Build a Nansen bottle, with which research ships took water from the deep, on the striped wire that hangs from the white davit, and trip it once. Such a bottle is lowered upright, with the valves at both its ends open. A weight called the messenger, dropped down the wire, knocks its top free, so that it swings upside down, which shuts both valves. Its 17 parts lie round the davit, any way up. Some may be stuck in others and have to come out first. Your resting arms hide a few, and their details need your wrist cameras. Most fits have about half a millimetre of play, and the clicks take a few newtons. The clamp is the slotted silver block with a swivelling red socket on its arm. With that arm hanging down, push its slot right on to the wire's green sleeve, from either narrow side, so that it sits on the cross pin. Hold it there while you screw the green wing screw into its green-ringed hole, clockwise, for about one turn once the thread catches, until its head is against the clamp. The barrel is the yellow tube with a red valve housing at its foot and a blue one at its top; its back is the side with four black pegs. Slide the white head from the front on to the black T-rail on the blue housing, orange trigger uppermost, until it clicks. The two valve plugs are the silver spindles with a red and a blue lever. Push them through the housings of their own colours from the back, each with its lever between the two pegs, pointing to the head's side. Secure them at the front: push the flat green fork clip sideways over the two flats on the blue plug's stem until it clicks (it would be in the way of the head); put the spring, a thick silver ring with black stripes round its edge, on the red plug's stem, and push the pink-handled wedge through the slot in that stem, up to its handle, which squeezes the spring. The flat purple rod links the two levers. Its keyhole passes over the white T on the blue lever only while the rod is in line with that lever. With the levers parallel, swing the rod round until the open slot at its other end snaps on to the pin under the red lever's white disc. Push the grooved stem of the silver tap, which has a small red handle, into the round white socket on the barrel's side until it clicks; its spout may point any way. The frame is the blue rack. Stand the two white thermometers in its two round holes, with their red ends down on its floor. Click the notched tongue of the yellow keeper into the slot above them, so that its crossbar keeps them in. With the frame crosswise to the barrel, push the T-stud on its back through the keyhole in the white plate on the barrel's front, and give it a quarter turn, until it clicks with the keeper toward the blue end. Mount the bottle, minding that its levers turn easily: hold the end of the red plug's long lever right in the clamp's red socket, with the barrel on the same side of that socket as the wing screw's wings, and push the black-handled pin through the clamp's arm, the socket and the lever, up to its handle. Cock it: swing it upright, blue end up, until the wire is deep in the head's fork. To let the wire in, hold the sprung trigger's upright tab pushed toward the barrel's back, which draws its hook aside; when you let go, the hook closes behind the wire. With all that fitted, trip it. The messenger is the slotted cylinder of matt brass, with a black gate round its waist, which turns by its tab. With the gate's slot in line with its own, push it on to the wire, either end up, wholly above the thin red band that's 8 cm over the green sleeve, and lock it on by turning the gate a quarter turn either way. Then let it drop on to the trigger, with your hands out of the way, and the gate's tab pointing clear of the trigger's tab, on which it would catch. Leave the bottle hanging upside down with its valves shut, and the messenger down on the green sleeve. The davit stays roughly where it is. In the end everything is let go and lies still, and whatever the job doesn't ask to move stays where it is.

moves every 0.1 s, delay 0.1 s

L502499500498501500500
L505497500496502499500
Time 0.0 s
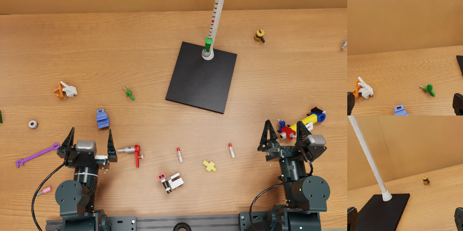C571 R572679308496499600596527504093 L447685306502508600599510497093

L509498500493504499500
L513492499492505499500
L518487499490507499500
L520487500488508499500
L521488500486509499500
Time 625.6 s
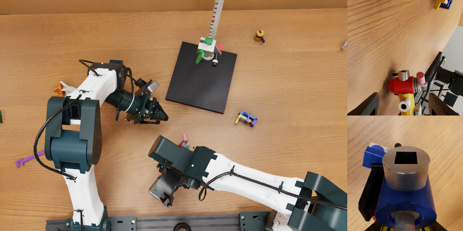C571 R498715282472596508421472555028 L491714322577558473557419489059

R490475505502500505490 L449499530522513518500
R495471511502502505490 L447497528520514519500
R500467517502504505490 L445496527519515519500
R498469517503503507490 L456498520514511515500
R501466523504505508490 L455496518514511515500
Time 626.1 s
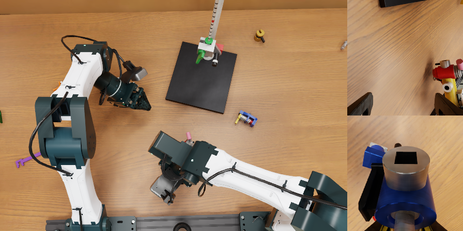C571 R500711284475597507422476558028 L476713331561576476566435462059

R507465527504507507490 L451494517512512516500
R505467525504507507490 L457493516511510514500
R507469528504508508490 L458495515511510514500
R513471530504509507490 L459495512509510514500
R519471534504511507490 L458494513508510514500
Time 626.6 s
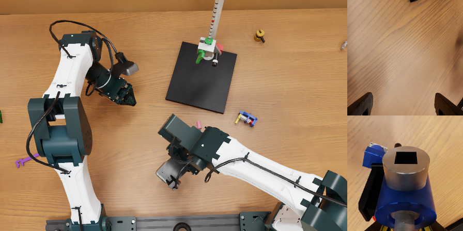C571 R507707294477597510429476566028 L465711335546586477567449446059

R520470534504511507490 L457495514508510515500
R521470533505510507490 L458496513508510515500
R523470533505511507490 L459496512508511515500
R514473524505507507490 L466496509506508512500
R516473522505507507490 L466496510505508513500
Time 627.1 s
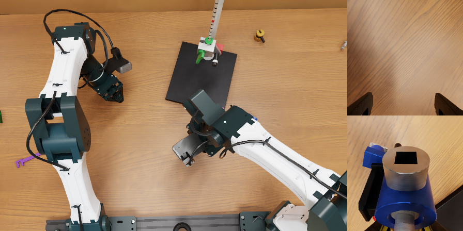C571 R520703306480597514441476577028 L456711339531593479564463433059

R520472522505508507490 L465497510505508514500
R527471526505511507490 L463497512506509515500
R517472522506508507490 L468496510505506512500
R518473520506507507490 L466494511505507513500
R523474519505509506490 L464494513505508514500
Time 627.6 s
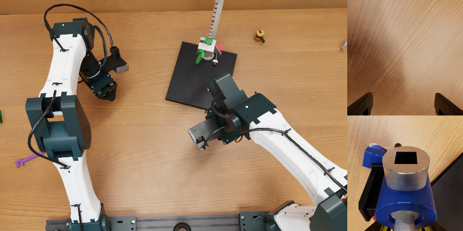C571 R531701312482597517452476584028 L450711342518596480559473424059

R531473522506512506490 L461493514505509516500
R518475518507508506490 L466493509504506513500
R518480517506508505490 L465492508503506514500
R523486517505511505490 L462491510503507515500
R530489520505514504490 L460490513504508516500
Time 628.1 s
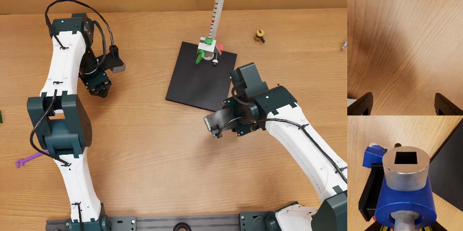C571 R543699318484597519466476591028 L443711345504598483552483416059

R532494518504515503490 L458489512503509517500
R533500515503516502490 L456487512503510518500
R533505513502516501490 L457487511503509518500
R535509511501518501490 L457487512503509519500
R537511510501520502490 L456488515504508519500
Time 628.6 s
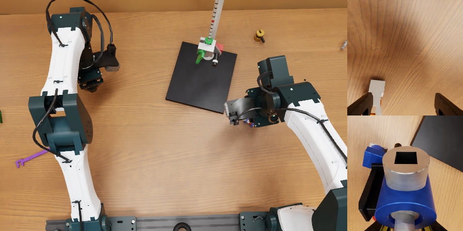C571 R558700324488596524485474595028 L434709349486598486541493409059

R532508509502518502490 L460489514504506517500
R530507508502518502490 L464490511503505515500
R527507506502516502490 L467490508502503513500
R526506505502516502490 L469489507502502511500
R520505503501512502490 L472490506503501509500
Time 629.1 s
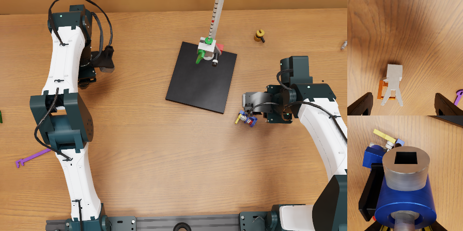C571 R571704327493596527505474596028 L428709352473595488533497405059

R516502503502511502490 L474491503502500508500
R515501503503510502490 L477493501502499507500
R514500503503509502490 L478494499501498506500
R512500502502508501490 L479495497500498506500
R510499503502507501490 L480495496500498506500
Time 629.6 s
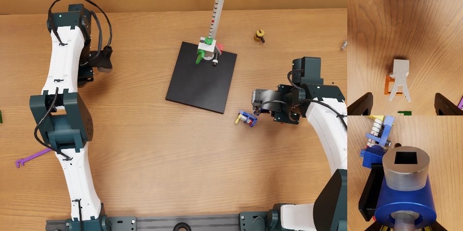C571 R577705328496596528515473595028 L426709353470595489530499405059

R507499503503506501490 L480496496500497505500
R508498504503506502490 L481494497501497505500
R509497503503507502490 L481492499502497505500
R509497503503507502490 L481491500502497505500
R506497503503505502490 L481491500502497505500
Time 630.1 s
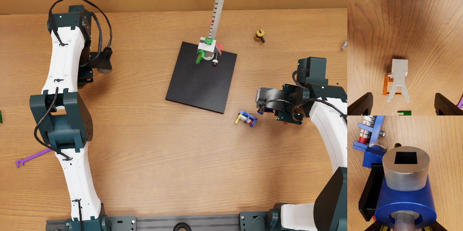C571 R580706329497596528520473594028 L426710353470595488530498405059

R503497503503504502490 L481491500502497505500
R501497503503503501490 L481491500502497505500
R501497503503503501490 L481491500502497505500
R501497502503503501490 L481491500502497505500
R500498502502503502490 L484491500502497504500
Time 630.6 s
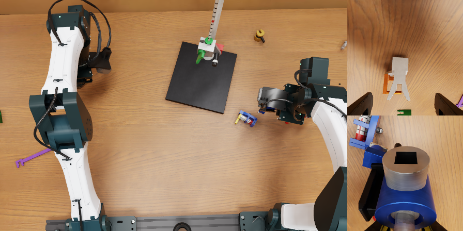C571 R580706329497596529520472594028 L424709352468594488531498405059

R500498502502503502490 L490492501502499503500
R500497502502502502490 L497493503
R501497502502502501490 L499493503
R501497502503502501490 L500493503
R501497502503502501490 L500493503
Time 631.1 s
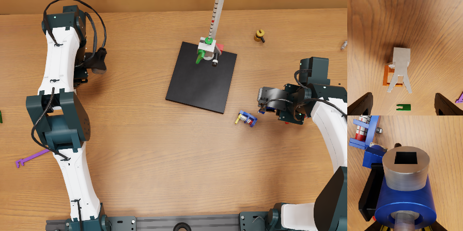C571 R580706329497596529521472594028 L421709352466593488532499405059

R500497502503502501490 L500494503
R500497502502502502490 L500494503
R500497502502502502490 L500494503
R501497502503502501490 L500494503
R501497502502502501490 L500494503
R501497502502502501490 L500494503
R501497502502502501490 L500494503
R500497502503502501490 L500494503
R500497502503502501490 L500494503
R500497502502502502490 L500494503
R500497502502502502490 L500494503
R500497502502502501490 L500494503
R501497502502502501490 L500495502
R501497502502502501490 L500495502
R500497502502502501490 L503495503502502500500
R501497502503502501490 L506495504503503500500
R500497502503502501490 L506502504503505500500
R500497502502502502490 L504508501501505500500
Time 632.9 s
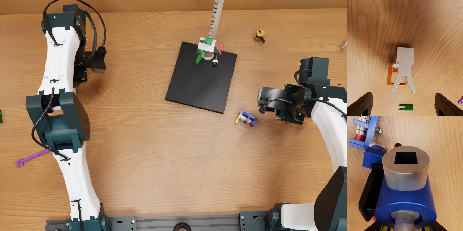C571 R580706329497596529521472594028 L421710354466593491531502405059

R500497502502502501490 L502512497499505500500
R501496502502502501490 L500510497500505501500
R501496502502502501490 L500506496500504501500
R500497502502502502490 L500502495500504500500
R500497502502502502490 L500499497501503500500
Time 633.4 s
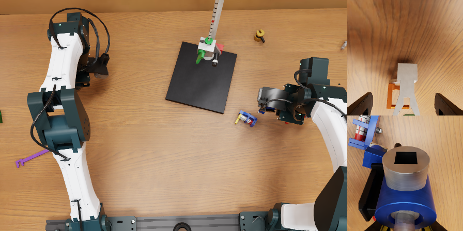C571 R580706329497596529521472594028 L421718354465593490526500403059

R500496502502502501490 L500498497
R501496502502502501490 L500498497
R501496502503502501490 L499496497501501500500
R500496502503502501490 L499497497
R500496502502502502490 L498498497
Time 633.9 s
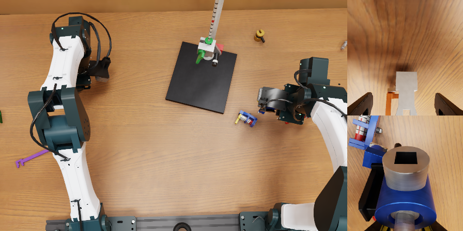C571 R580706329497596529521472594028 L421721353465593491523499403059

R500496502502502502490 L498498497
R500496502502502501490 L498495496
R501496502503502501490 L499493497
R501496502503502501490 L499493497
R500496502502502501490 L499493498
R500496502502502502490 L499493498
R500496502503502502490 L499493498
R501496502503502501490 L499493498
R501496502502502501490 L499493498
R501496502502502501490 L499493498
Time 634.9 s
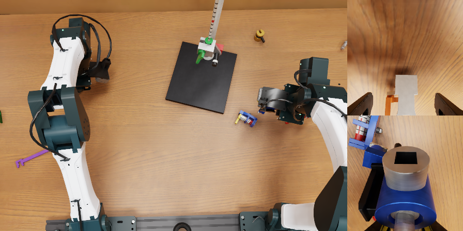C571 R580706329497596529521472594028 L421722353465593490523499403059

R501496502502502501490 L499492498
R500496502503502501490 L499493499
R500496502503502501490 L500495500
R500496502502502502490
R500496502502502502490
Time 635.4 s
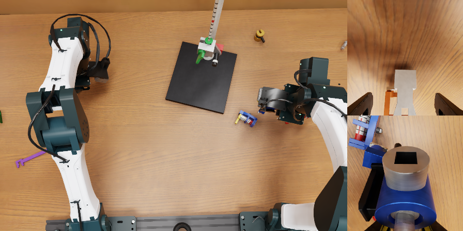C571 R580706329497596529521472594028 L420720353465593492523500403059

R501496502503502501490
R501496502502502501490
R501496502502502501490
R501496502503502501490
R500496502503502501490
R500496502502502502490
R500496502502502502490
R501496502503502501490
R501496502503502501490
R501496502502502501490
R501496502502502501490
R500496502503502501490 L499504499
R500496502503502502490 L498506499499501500500
R501496502502502501490 L496513499
R501496502502502501490 L495516500
R501496502502502501490 L495515498
R500496502503502502490 L495514498
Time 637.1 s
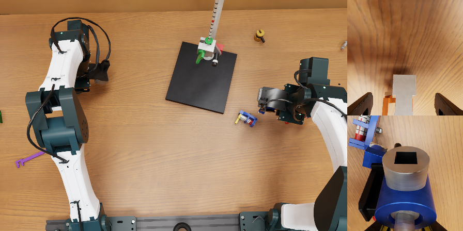C571 R580706329497596529521472594028 L419723352465593492523500403059

R500496502503502501490 L495514499
R501496502502502501490 L495514499
R501497502502502501490 L496511499
R501496502502502501490 L496512499
R501496502502502501490 L496513500
